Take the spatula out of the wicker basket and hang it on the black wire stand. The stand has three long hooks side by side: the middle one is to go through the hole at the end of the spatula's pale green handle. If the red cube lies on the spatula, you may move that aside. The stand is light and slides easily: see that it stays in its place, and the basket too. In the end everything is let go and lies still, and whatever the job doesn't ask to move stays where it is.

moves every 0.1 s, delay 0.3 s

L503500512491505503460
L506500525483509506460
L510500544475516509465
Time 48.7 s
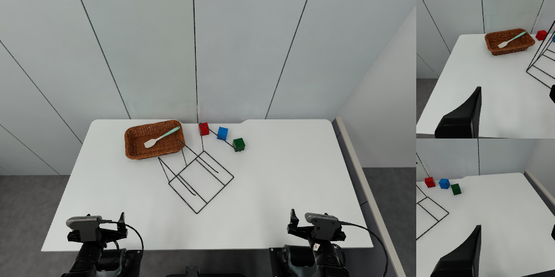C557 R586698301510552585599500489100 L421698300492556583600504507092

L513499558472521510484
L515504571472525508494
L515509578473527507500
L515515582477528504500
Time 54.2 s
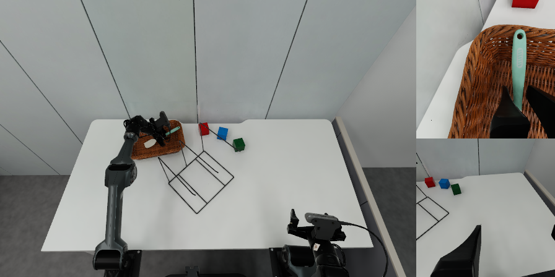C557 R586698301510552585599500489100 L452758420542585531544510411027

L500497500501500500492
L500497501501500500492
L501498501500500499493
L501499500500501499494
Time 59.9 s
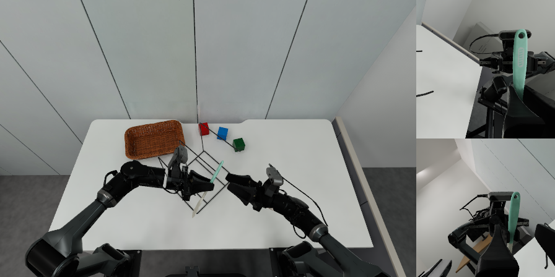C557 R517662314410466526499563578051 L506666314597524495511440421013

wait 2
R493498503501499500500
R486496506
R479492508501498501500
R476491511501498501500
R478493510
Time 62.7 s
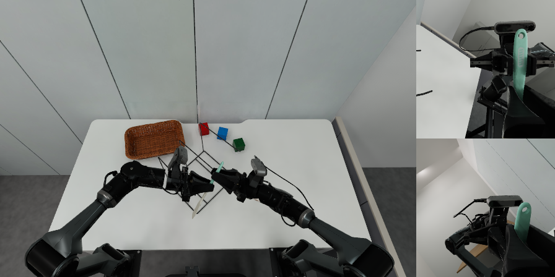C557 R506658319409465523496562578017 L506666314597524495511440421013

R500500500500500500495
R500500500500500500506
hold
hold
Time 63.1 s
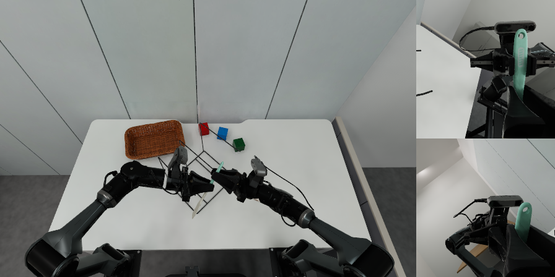C557 R506658319409465523496562578017 L506666314597524495511440421013

hold
L500500500500500500532
L500500500500500500532
L500500500500500501519
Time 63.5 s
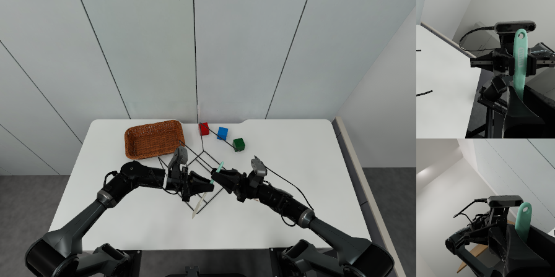C557 R506658319409465523496562578017 L506666314597524495511440421013

hold
hold
hold
hold
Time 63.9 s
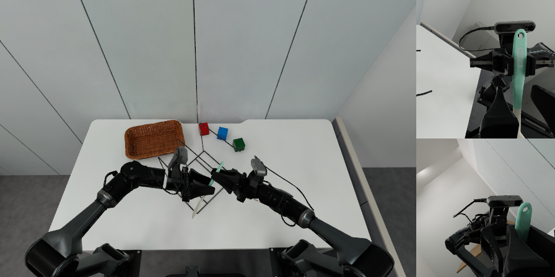C557 R506658319409465523496562578017 L506666313597524495511439421043

hold
hold
hold
hold
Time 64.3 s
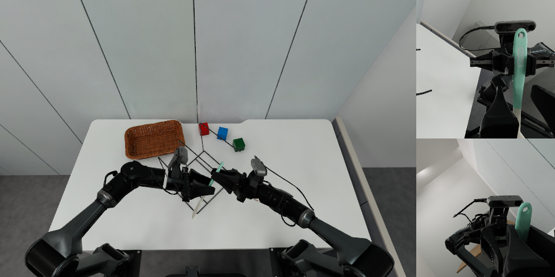C557 R506658319409465523496562578017 L506666313597524495511439421043

hold
L487497503501496500500
L475493505502492500500
L456494511503484504500
L443499515503478509500
R503508501502503497500 L447515526501476517500
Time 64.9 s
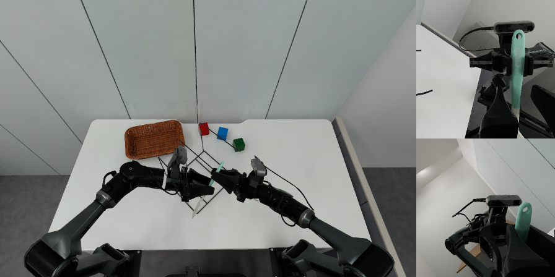C557 R506658319409465523496562578017 L502663314597524501515442420043

R505516501504506493500 L456528534499476523500
R510531501508512486500 L463535534498479524500
R515542502510516481500 L465533531499480522500
R524556502512520474500 L471525525501484517500
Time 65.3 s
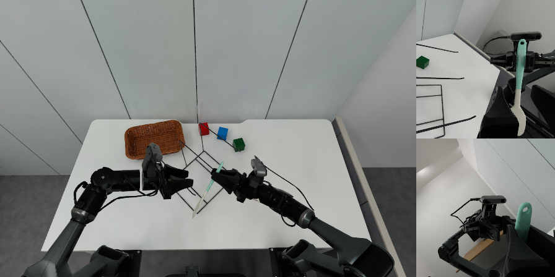C557 R506661318409468525502559580017 L485668321588542523544449426043

R530565501513522470500 L477518521501487512500
R536573499512521465500 L485509515501491507500
R540577498510520463500 L492502509501494503500
R532572504508515464500 L496499507502496500500
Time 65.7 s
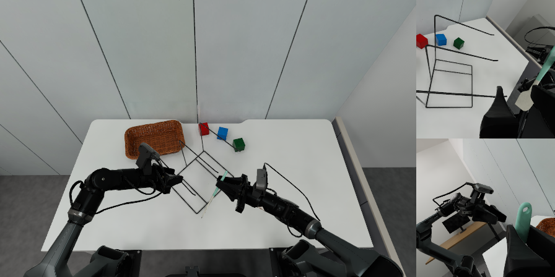C557 R513676318409486539529545585017 L477676327575558533562458434043

R523566512508511465500 L497498506502497499500
R503542527507507476500 L497498505502498499500
R488525540506505485500 L498498504
R480513542505504493500 L499498503
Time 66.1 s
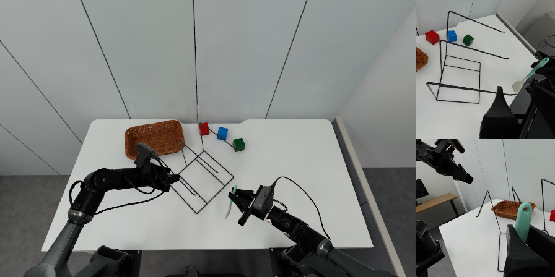C557 R524701320419518556559513580017 L476677328572560536566459437043

R478503539506503498500 L499499502
R481502529505502500500
R484501521504502501500
R490499512503501501500
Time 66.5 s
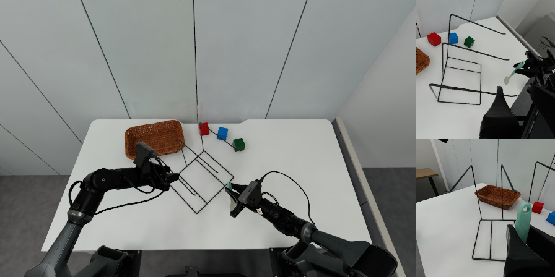C557 R519709333425526560563502578017 L475676329572559538566460437043

R495497506
R497496503
R498496502
R498496501
